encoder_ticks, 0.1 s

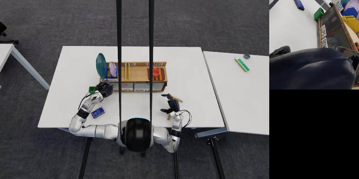R joints 25 -33 -22 -19 4 -18 22, 238 -179 147, 24 91 -34, 76 4 65, 94, tips -24 27 117, -28 136 118, -53 46 56. L joints 1 86 3 -28 84 -25 14, 319 225 241, 85 45 -27, 34 -86 -38, 33, tips 9 63 124, 14 111 122, 51 52 62. Camera -139 14 1049, 46 0 -89, 4 -100 2
2337,1668,1802,1833,2089,1842,2296,94,-24,27,117,-28,136,118,-53,46,56,2056,3024,2086,1734,2999,1763,2205,33,9,63,124,14,111,122,51,52,62

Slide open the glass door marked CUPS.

2337,1668,1802,1833,2089,1842,2296,94,-24,27,117,-28,136,118,-53,46,56,2157,2992,2125,1861,3016,1762,2467,42,8,64,124,14,111,122,51,52,62
